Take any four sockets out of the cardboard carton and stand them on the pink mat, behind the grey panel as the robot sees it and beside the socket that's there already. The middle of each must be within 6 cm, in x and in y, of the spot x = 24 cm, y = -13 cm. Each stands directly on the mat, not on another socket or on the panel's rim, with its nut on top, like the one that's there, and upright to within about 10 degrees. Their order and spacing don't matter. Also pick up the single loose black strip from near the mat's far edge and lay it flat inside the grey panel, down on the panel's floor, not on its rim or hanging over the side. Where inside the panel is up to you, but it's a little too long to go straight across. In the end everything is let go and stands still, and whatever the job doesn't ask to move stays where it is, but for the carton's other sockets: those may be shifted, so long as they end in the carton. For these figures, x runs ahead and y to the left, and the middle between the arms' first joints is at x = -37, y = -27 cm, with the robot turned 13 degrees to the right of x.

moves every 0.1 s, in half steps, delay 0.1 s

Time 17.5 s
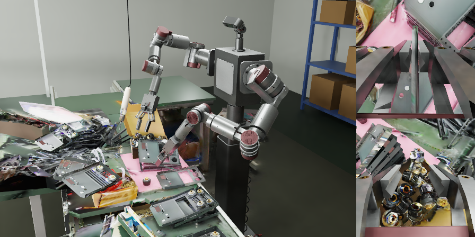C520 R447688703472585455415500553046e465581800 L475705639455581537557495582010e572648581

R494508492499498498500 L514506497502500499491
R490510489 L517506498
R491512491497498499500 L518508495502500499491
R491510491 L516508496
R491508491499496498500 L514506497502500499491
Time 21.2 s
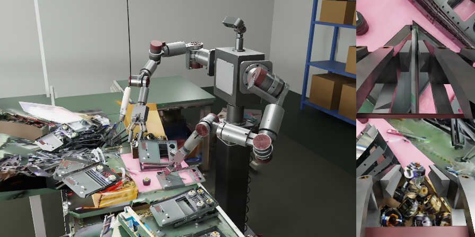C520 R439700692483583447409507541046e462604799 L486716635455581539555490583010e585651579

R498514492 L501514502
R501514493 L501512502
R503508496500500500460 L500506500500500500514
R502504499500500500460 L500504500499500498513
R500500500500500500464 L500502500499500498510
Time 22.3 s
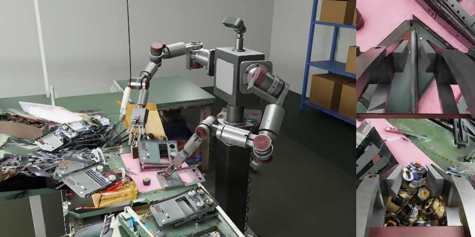C520 R439703690483583447409507541037e464606797 L486719636456581539554490583020e585652579

R498480501 L500478500
R498476501 L499476498
R500474500 L499476498
R499474498 L499476498
R497474499 L499476498
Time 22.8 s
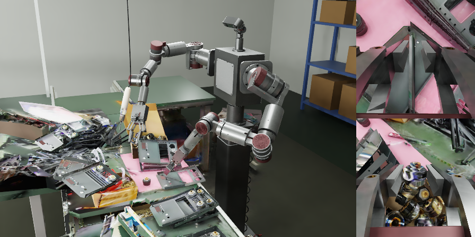C520 R439698690483583447409507541037e463603797 L486714636456581539555490583020e584651579

R497474499 L497476499
R497474499 L498478501
R498474501 L500478500
R500484500 L499486498
R499494498 L497496499
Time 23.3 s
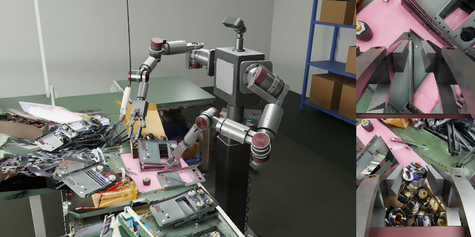C520 R438692690483583447409507541037e463599798 L486709636456581539555490583020e583649578

hold
hold
hold
R503494496499496503490 L495492507506496499529
R505490493500492504490 L490484515511494499529
R505488493500492504490 L488482515512494498519
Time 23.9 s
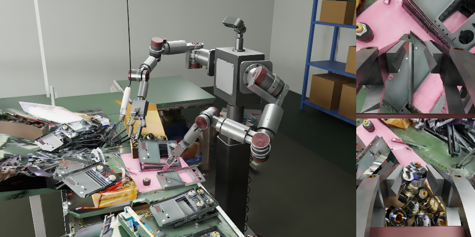C520 R439691690483583447408506539037e463599798 L485707637456580540553488584037e582649578

R505488493499492507490 L486482516512492498505
R505488493499490507490 L486482516512492498500
R506486490498490505490 L487484518512492498500
R506486490498492505490 L486484516514490497500
R507488492499492507490 L487482518516492496500
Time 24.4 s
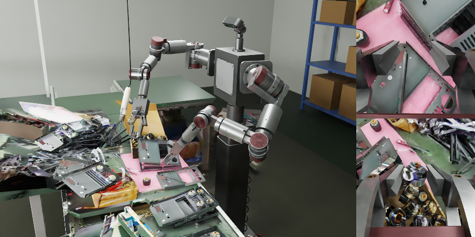C520 R441688688483582445405501531037e463597798 L482703641455577546546476586048e581650579

R507488492499492507490 L487482518516492496500
R506488490499490507490 L484482517516490496500
R506488490499488507490 L484484517516488496500
R506488490499490507490 L485482519517488498500
R506488490499490507490 L487482518519490497500
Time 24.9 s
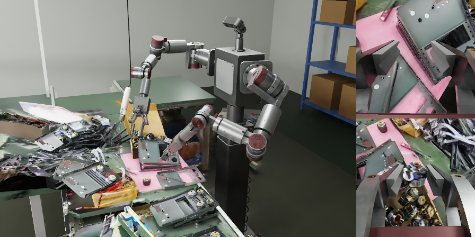C520 R442685686483580443403495523037e463596798 L478698645452571552537462585048e580652581

R508488489499488507490 L487484518520488494500
R508490489499490507490 L486484516518488495500
R508492489500488509490 L486484516519488497500
R510492488500486509490 L487482518519488497500
R510492488499488507490 L489484517518488495500
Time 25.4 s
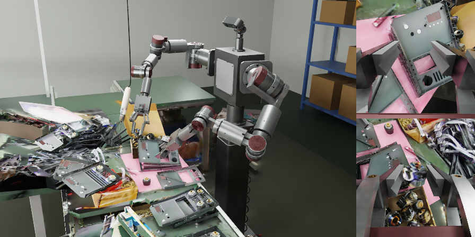C520 R445682683483579441401488511037e464595797 L474693650448563558526447581048e580654583

R510492488500488509490 L489484517518490495500
R510494488500486509490 L489482517516490496500
R510494488500486509490 L488482515514490497500
R511496490500488509490 L488484515514492497500
R511496487502486508490 L486482516513492495500
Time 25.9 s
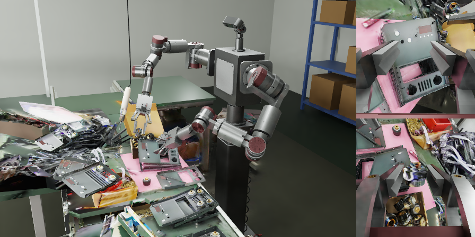C520 R447680680485578439402479498037e464596796 L471689654445556562516434573048e580657585

R510498488502486508490 L488480515512492496500
R511498487502488508490 L488480515511492499500
R512498489502488508490 L488482515508494498500
R512498489503490505490 L488480515508494498500
R512498489503490505490 L486478516508494498500
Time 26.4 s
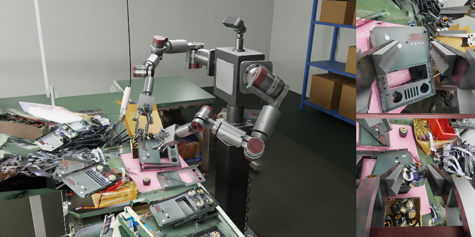C520 R450679677486577438405471486037e466596794 L468684658442551563508426567048e579658587

R511496487503490505490 L488480515506496499500
R510496488503492505490 L490480515506496499500
R508496494 L493488508
R508496494501498502490 L493490508503498501500
R506494495503496501490 L491488509504498500500
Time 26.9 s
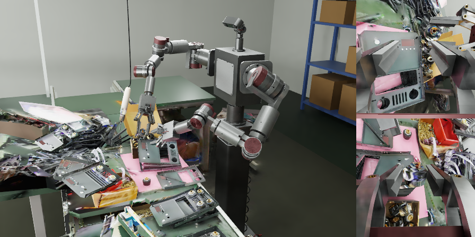C520 R453679674487578439408468479037e468596791 L465680661440548563504422563048e577659589

R506494495 L492488511
R505494493501498502490 L494488510502498499500
R506494495 L493488508502498499500
R506494495503498501490 L493488508502498499500
R503496496 L495490507
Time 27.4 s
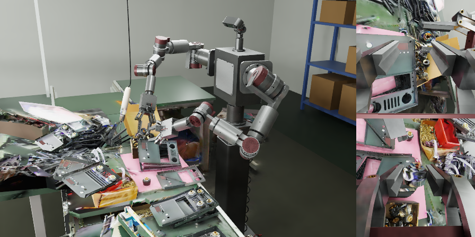C520 R454678673487579440409467476037e469596789 L463676663438547564502421561048e575659590

R504496495 L495492507503498501500
R503496496501498502490 L494492505
R504496498 L497494506
R503496496 L497494504
R503496496 L497494504502500499500
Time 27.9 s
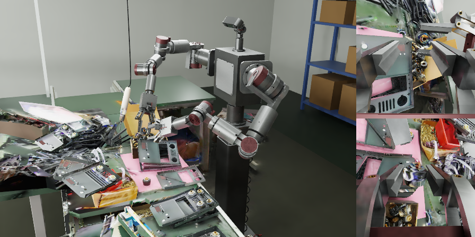C520 R455677672487580441409467475037e471595787 L462674665438546563501420560048e574659591

R502496499 L496494505
R502496499503500501490 L497496504
L497496504502498499500
R503498496 L497496504
R501498497 L499496503
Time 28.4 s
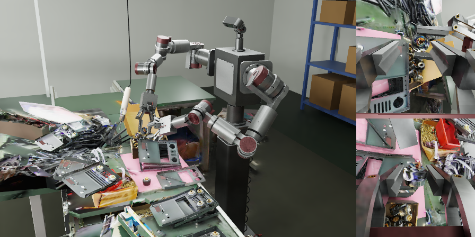C520 R455676672487580442409467474037e472595786 L461673666437545564501419558048e573659592

R502496499 L499496503
R502498499 L497498504
R501498497 L497496504
L497496504
R502498499 L497496504502498499500
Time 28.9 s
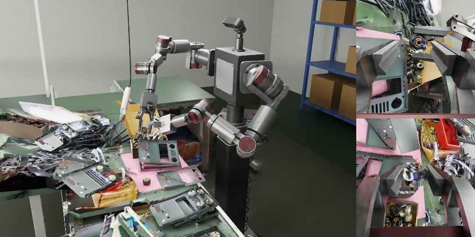C520 R455675671487580442409467474037e472595785 L460672666437545564501419558048e572659592

R502498499503498501490 L499496503
R502496499 L499498503
R503496496 L498498501
hold
hold
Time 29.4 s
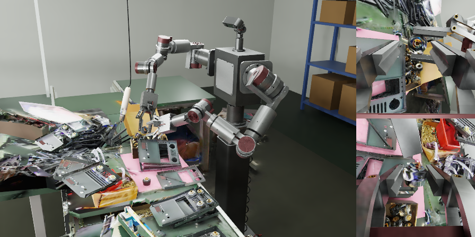C520 R456675671487581443410467473037e473595784 L460671667437545563500418558048e571659593

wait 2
L494502510500504504500
L490506519500510509500
L486508521501508506500
L485508519502504504500
L487508518
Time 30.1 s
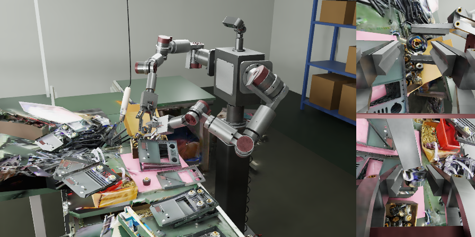C520 R456675671487581443410467473037e473595784 L458673670438543566506419558048e570659594

L486508516
L489506513
L491506514
L495504507500500500460
L498500501500500500460
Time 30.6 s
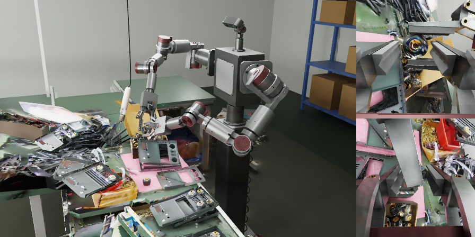C520 R456675671487581443410467473037e473595784 L455675674439542567507418557043e568660597

L500500500500500500463
L500500500500500500464
L500500500500500500464
hold
R501502502500500500514
R500502500500500500512
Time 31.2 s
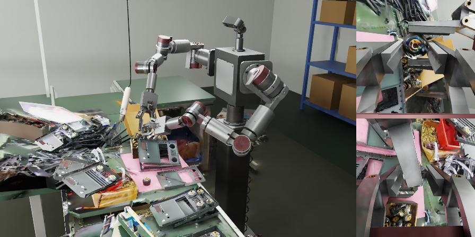C520 R456675671487581443410467473038e473595784 L455675674439542567507418557037e567660597

R498500501500500500510
hold
hold
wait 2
R501492506 L499508494497500499490
R502482512 L500518487
